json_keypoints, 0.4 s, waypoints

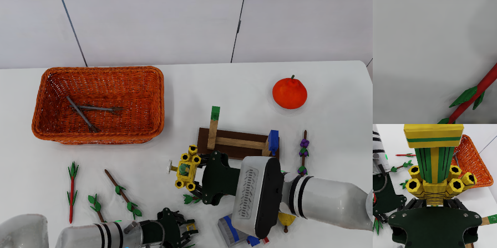R 343 -17 184, 40 72 -56, 91 -23 35, 24. L 287 -17 14, 23 -76 -61, 96 29 0, 16. Camera 110 -6 764, 50 -1 -87, -2 -100 0
{"right": {"points": [294.7, -104.5, 251.5, 322.7, -12.4, 176.6, 362.6, -22.6, 191.8]}, "left": {"points": [259.0, 74.0, 87.7, 303.8, -11.5, 14.2, 269.7, -21.8, 14.1]}}

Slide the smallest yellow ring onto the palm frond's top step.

{"right": {"points": [294.7, -104.4, 251.5, 333.5, -15.2, 180.6, 351.7, -19.9, 187.5]}, "left": {"points": [249.3, 122.2, 226.1, 281.8, 30.2, 155.4, 262.1, 26.8, 153.7]}}
